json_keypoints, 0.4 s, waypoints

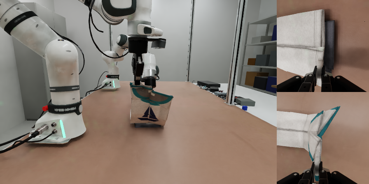R 301 -527 246, -3 4 -100, 20 -98 -5, 12. L 375 -204 51, 3 -44 -90, -6 90 -44, 12. Camera 331 -1159 340, -4 98 -21, 100 4 0
{"right": {"points": [304.8, -531.5, 365.5, 298.2, -510.9, 246.4, 304.6, -542.1, 244.9]}, "left": {"points": [371.2, -151.9, 159.0, 374.3, -190.1, 44.2, 376.2, -218.6, 58.1]}}

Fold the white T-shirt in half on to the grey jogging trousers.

{"right": {"points": [303.6, -523.3, 357.9, 302.2, -513.6, 237.8, 306.3, -533.1, 237.9]}, "left": {"points": [379.0, -158.1, 147.2, 382.1, -205.2, 36.4, 383.4, -222.9, 45.8]}}
